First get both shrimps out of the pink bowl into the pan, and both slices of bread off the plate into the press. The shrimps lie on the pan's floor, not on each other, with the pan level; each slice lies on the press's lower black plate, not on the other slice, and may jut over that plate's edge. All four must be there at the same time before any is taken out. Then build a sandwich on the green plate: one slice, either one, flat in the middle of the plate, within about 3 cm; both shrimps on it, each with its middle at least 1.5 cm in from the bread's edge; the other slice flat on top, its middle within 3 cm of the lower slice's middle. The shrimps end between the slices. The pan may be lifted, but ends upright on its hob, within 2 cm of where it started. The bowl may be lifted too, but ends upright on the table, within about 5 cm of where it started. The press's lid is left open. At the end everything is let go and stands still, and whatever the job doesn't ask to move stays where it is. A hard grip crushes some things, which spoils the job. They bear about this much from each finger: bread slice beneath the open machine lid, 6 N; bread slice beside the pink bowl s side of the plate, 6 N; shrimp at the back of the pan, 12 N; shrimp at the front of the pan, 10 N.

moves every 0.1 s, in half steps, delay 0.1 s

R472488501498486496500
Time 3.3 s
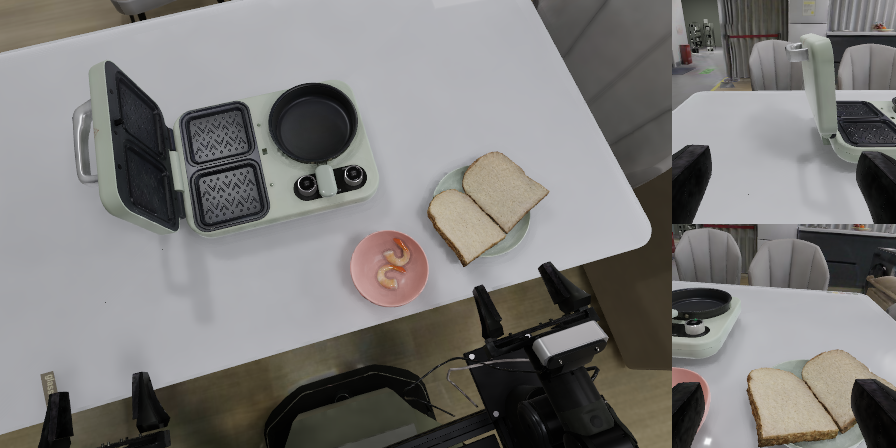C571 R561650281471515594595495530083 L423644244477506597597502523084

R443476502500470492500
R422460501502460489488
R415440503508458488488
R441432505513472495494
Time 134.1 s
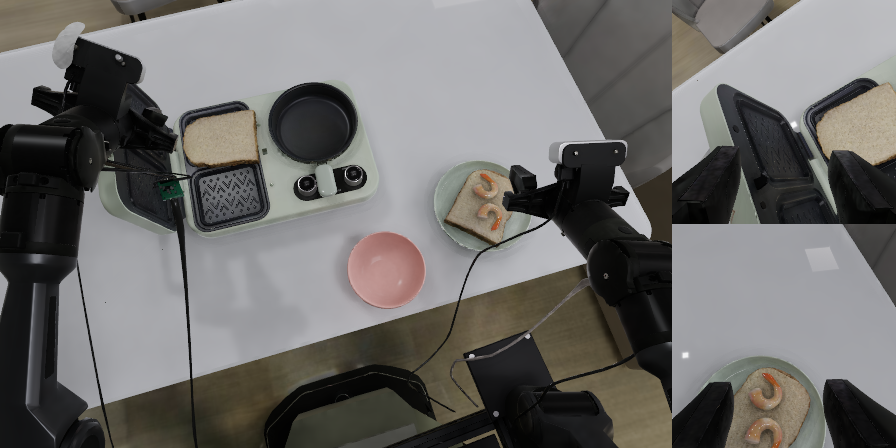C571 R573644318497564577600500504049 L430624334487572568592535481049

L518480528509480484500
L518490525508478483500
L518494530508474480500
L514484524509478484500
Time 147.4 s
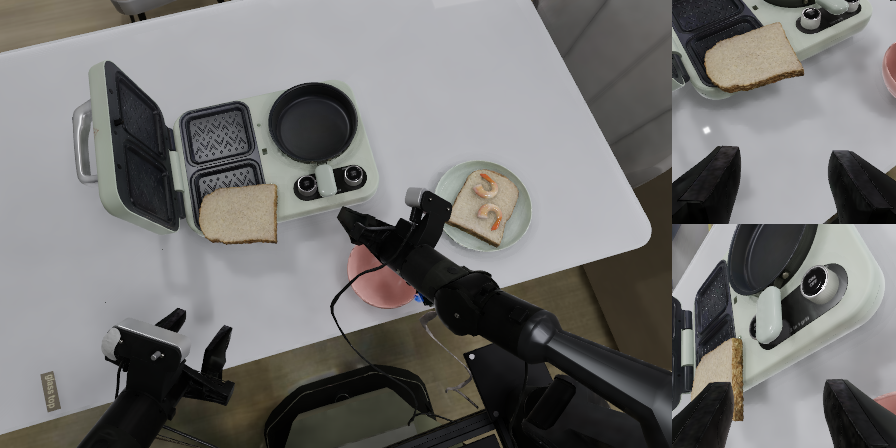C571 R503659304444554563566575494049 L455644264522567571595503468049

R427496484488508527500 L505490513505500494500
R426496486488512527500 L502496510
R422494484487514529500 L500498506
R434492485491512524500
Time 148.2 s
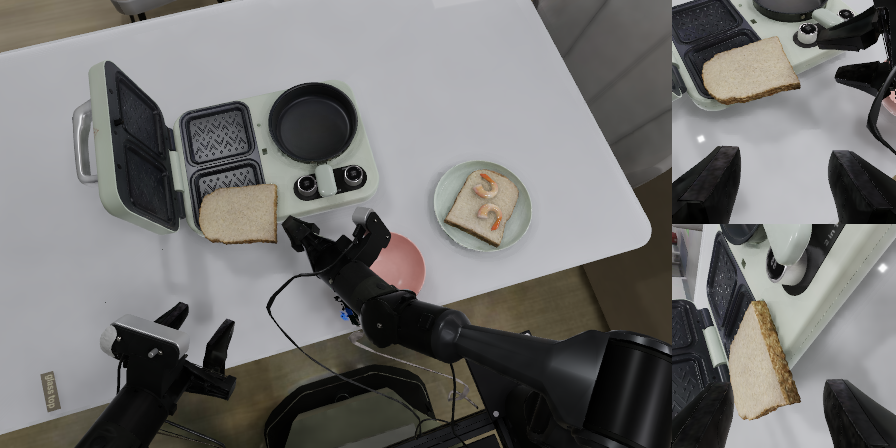C571 R482665301443552564544585469049 L456643265524565572595501468049

R468480490498506511494
R468478490499506510494
R470476488499506510500
R473476488503502508500
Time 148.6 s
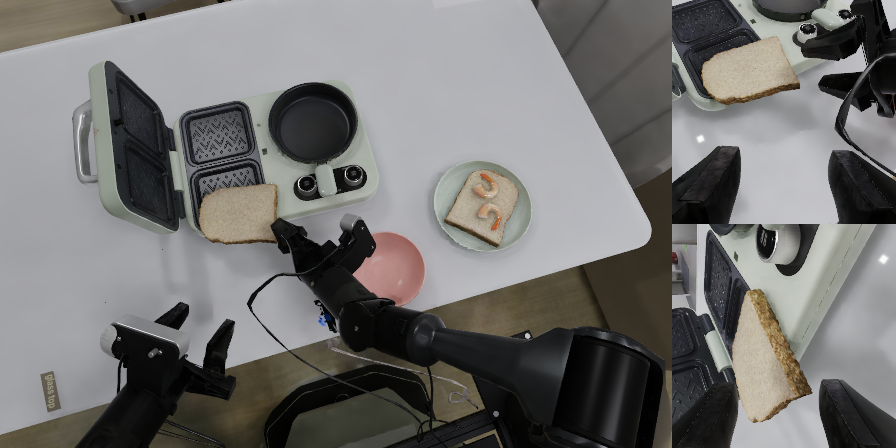C571 R477666301445553565536585462044 L456643265524565572595501468049

R477476490503500508500
R477476490503500508500
R476474488502500507500
R476474488502500507500
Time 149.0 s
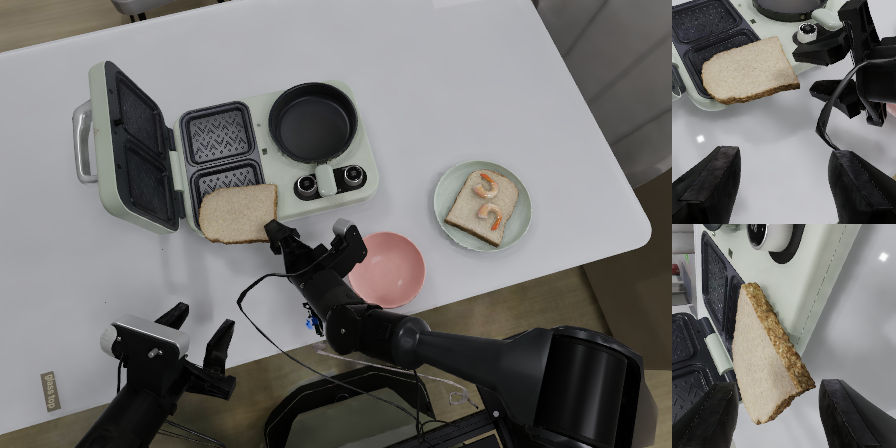C571 R474667300447553567532585458044 L456643265524565572595501468049

R481472488503498506500
R487470491507494504500
R490468490509492503500
R490468490509490503500
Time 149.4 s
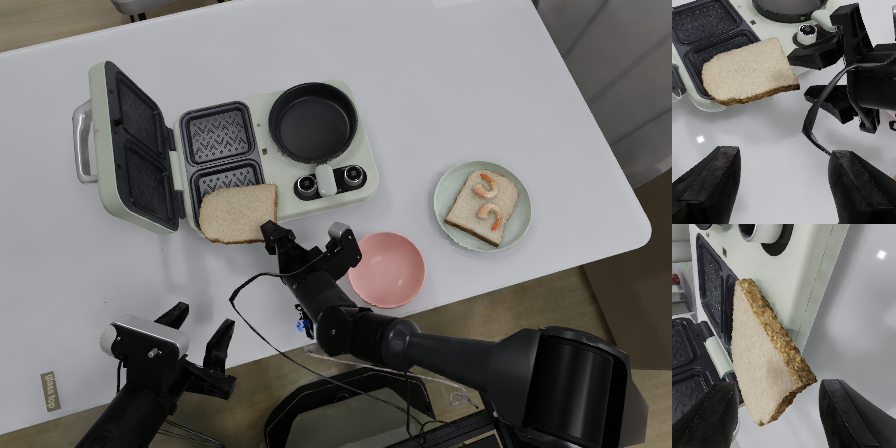C571 R473668300449553568529585455044 L456643265524565572595501468049

R490468490509490503500
R490468490507490504500
R491470489506492503500
R494476492503494503500
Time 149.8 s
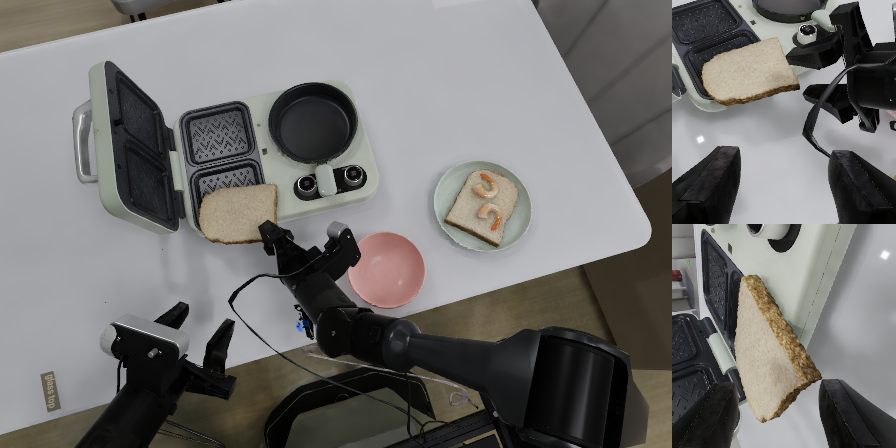C571 R472666300447551568529586458044 L456643265524565572595501468049

R497486494
R500496497
hold
hold
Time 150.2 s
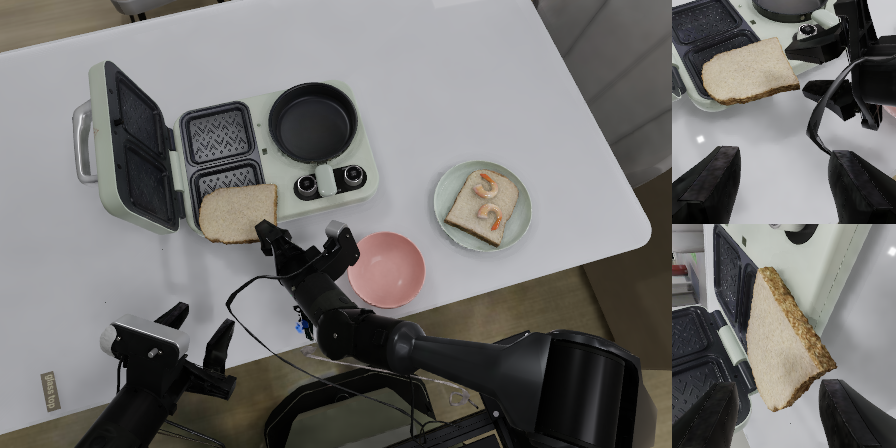C571 R471663299446550567529586459044 L456643265524565572595501468049

hold
hold
hold
R499520504501498499500
R497538509503496497500
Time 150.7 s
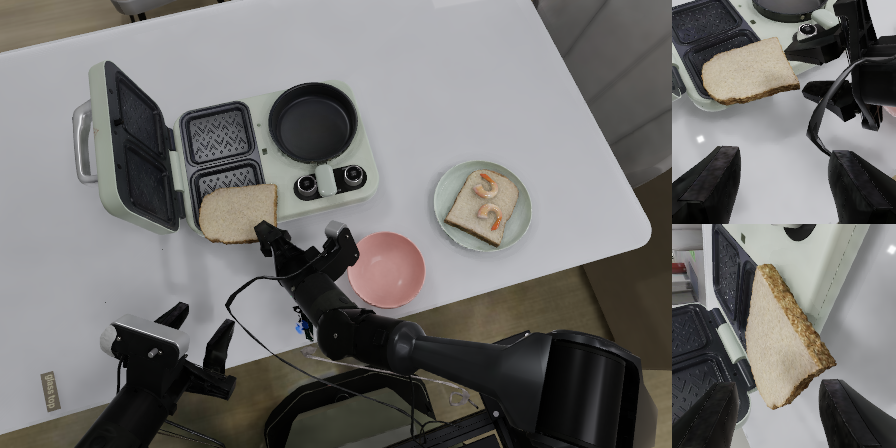C571 R471664299445550567529586459044 L456643265524565572595501468049

R493544513
R494546521
R492536526
R488526527
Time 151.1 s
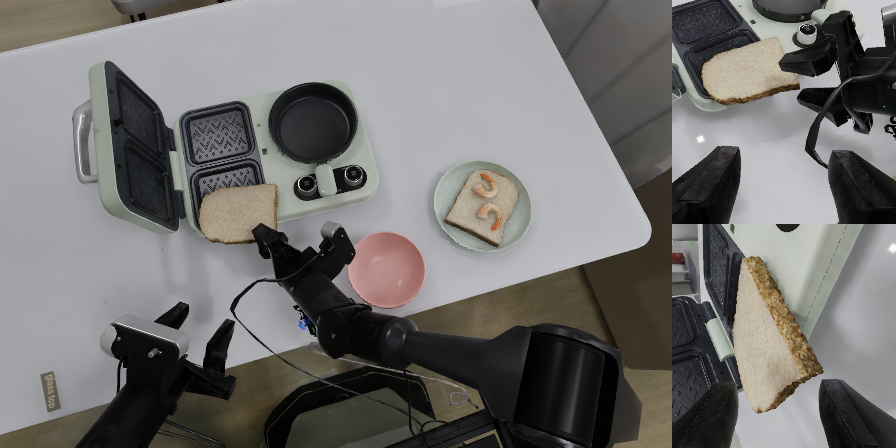C571 R469670300444551565533586461044 L456643265524565572595501468049

R484518529
R484516529
R487514529
R488512527
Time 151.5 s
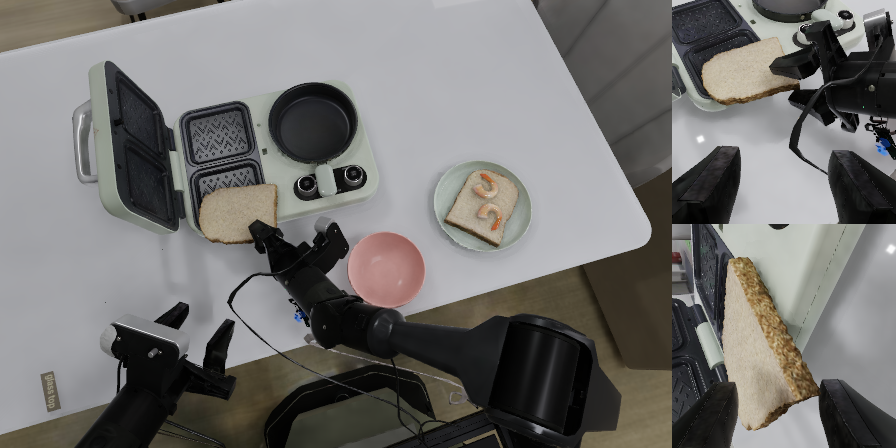C571 R467672303444551565533586461044 L456643265524565572595501468049

R492508523503504503500
R495504520504504504500
R498496514507504510491
R499486516512506514491
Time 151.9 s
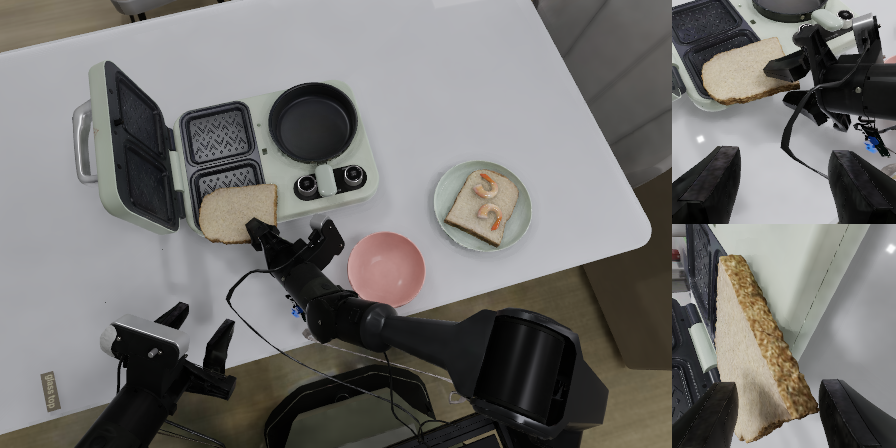C571 R465674304443551564534586462042 L456643265524565572595501468049

R503476517522508520488
R506472514529508527492
R506468511531506529490
R503466508531504529493
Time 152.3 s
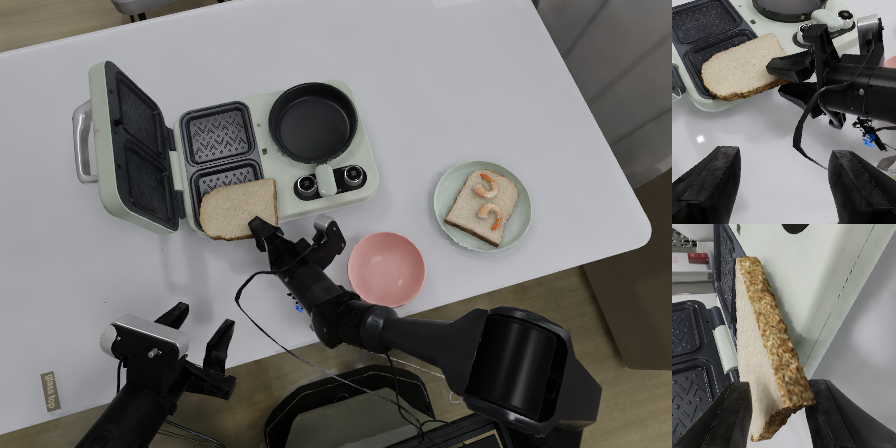C571 R466672306440539570526592470026 L456643265524565572595501468049

R500470508523504522500
R502476507516506518500
R502482507510506512489
R505484507507506510489
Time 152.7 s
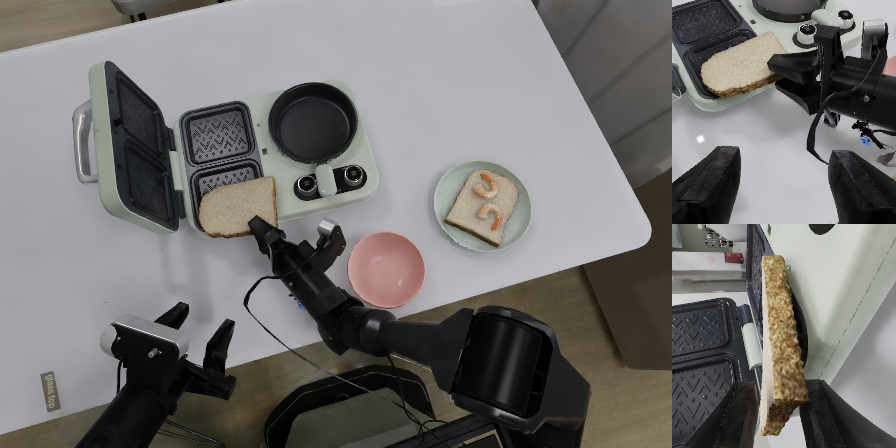C571 R465669306437527573518596479019 L456643265524565572595501468049

R505476507507506507495
R505466507506504505500
R506450505506504505500
R506434505503504506500
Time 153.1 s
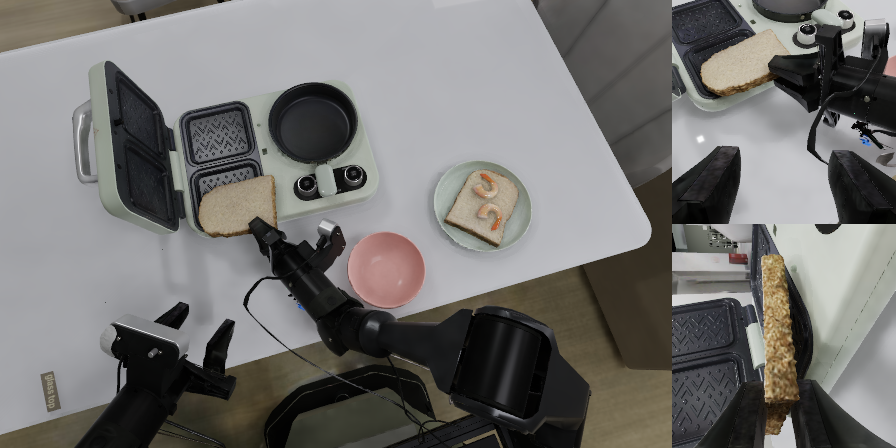C571 R465667306437525573517597481012 L456643265524565572595501468049

R505446507503504506500
R503464506503504506500
R502474507503504506500
R500476506503504506500
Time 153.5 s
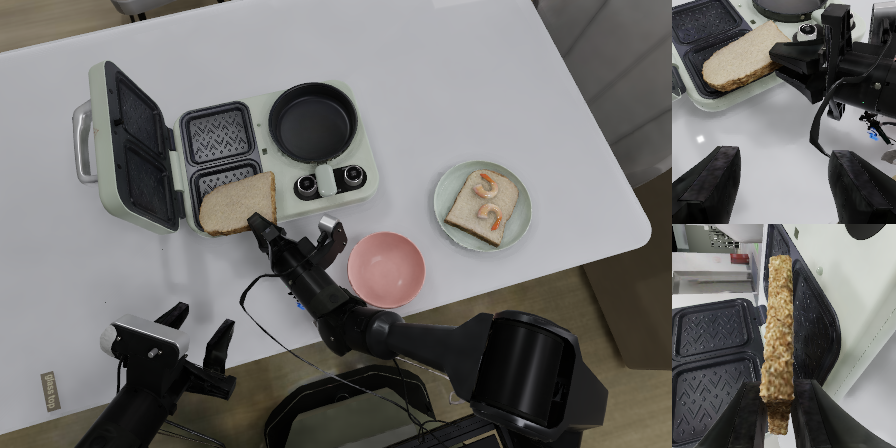C571 R466663306437526573517597481012 L456643265524565572595501468049

R500476506503504506500
R500476506503504506500
R497478506503504506500
R499484504503502506500
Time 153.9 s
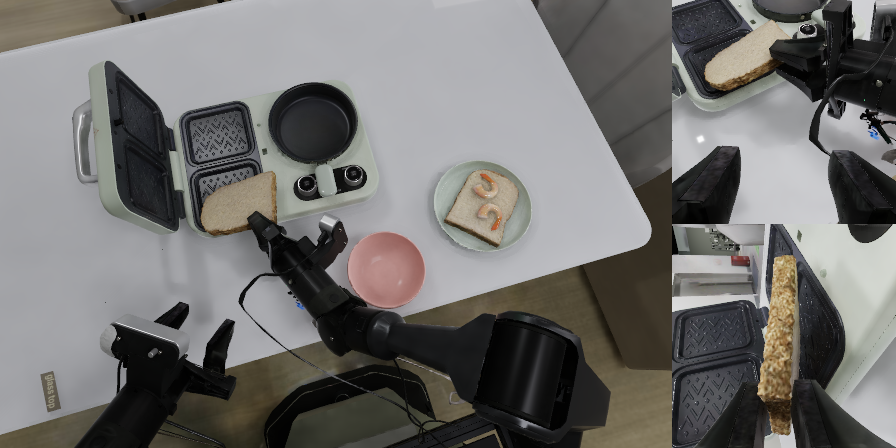C571 R466662306437525574516597481012 L456643265524565572595501468049

R500490503
R500494503
R501496501
hold
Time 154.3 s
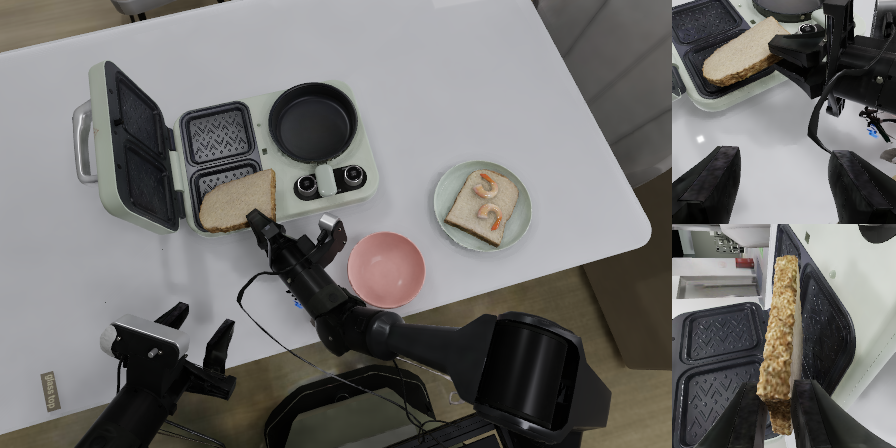C571 R466660307438523575514597482012 L456643265524565572595501468049

hold
hold
hold
hold
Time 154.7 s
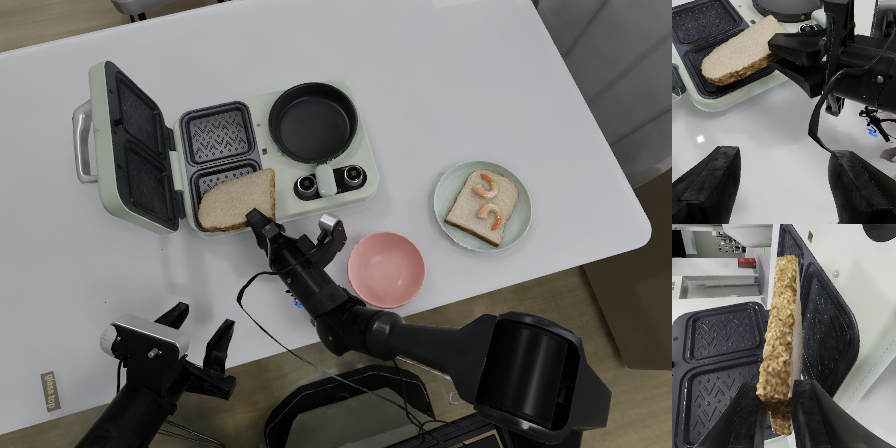C571 R465660307437523575514597482012 L456643265524565572595501468049

hold
R526496513499506499500
R553488528499512499500
R572484540498516496500
R562490536498514496500
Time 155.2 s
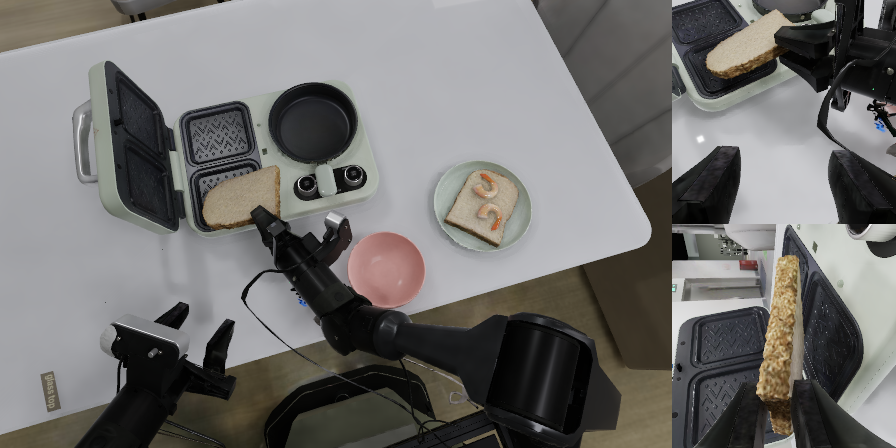C571 R471657309440522577512598482012 L456643265524565572595501468049

R565496533497514494500
R571500533497516494500
R582500535495518493500
R565504530494514495500
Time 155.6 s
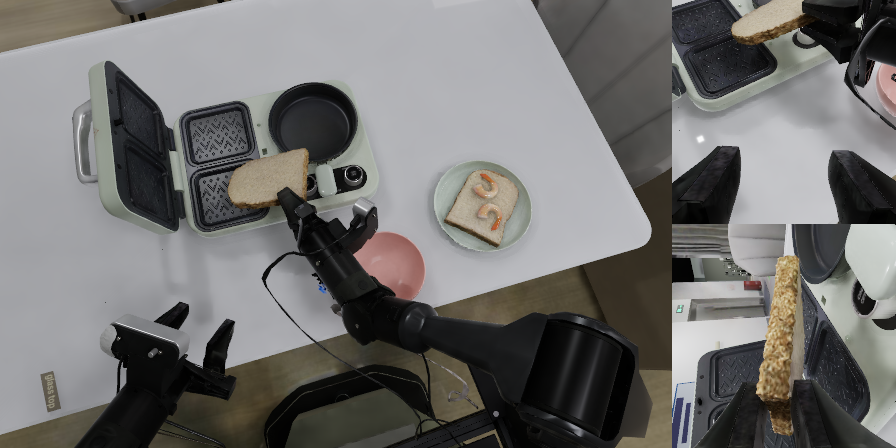C571 R480653314446521581511598482012 L456643265524565572595501468049

R566506526494514495500
R573508524493514493500
R584510527493516493500
R566514520493514493500
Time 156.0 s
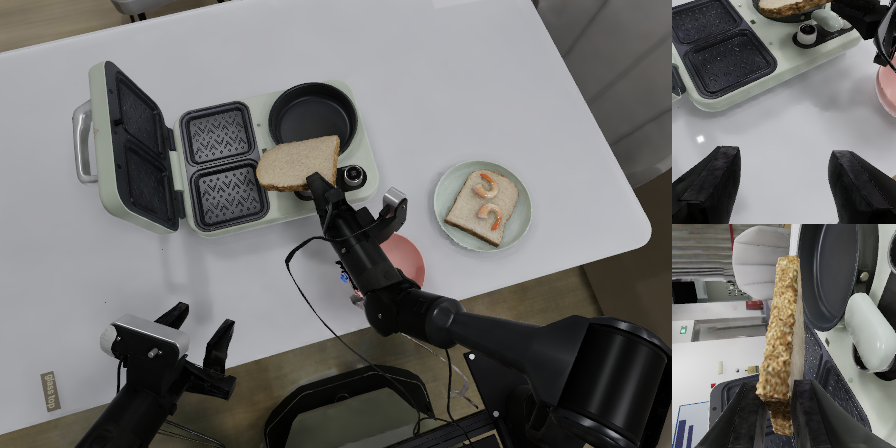C571 R492650319453521585509598481012 L456643265524565572595501468049

R567516516493514493500
R574518514491514492500
R588520517491518492500
R567522513491514492500
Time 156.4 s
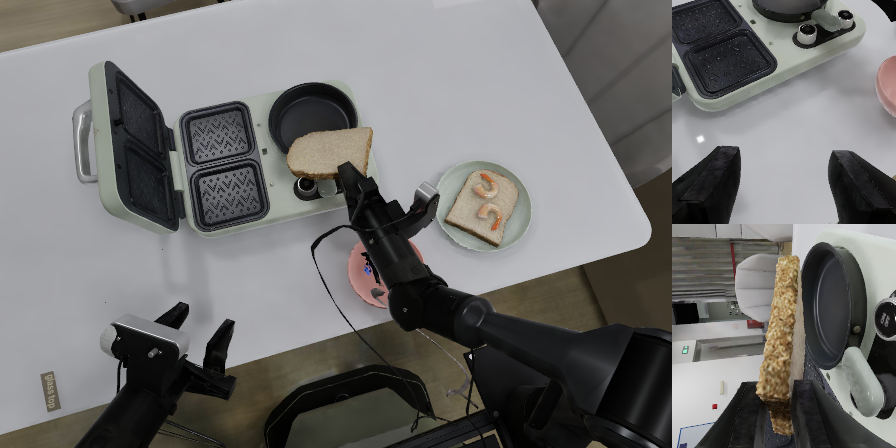C571 R504648322460521589507598480012 L456643265524565572595501468049

R568526509490514493500
R575528507488514492500
R587530507488518492500
R567530505488514492500
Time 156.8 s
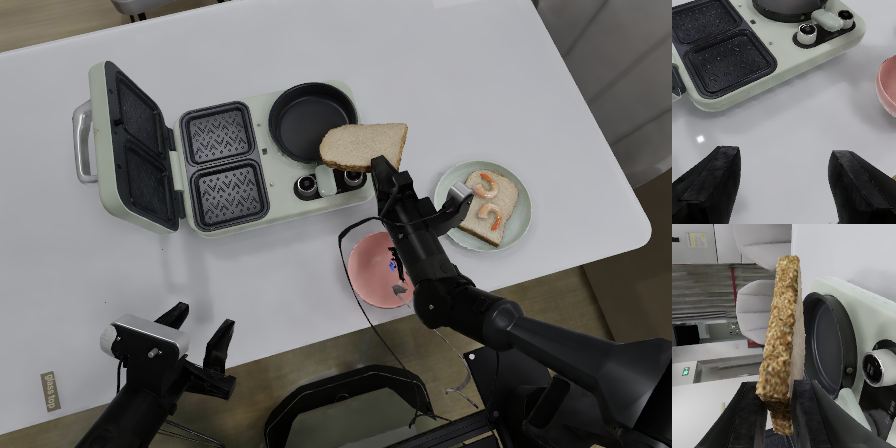C571 R516646323468522592506597478012 L456643265524565572595501468049

R568534500488514492500
R573538497486514492500
R586542495486518492500
R565540495486514492500
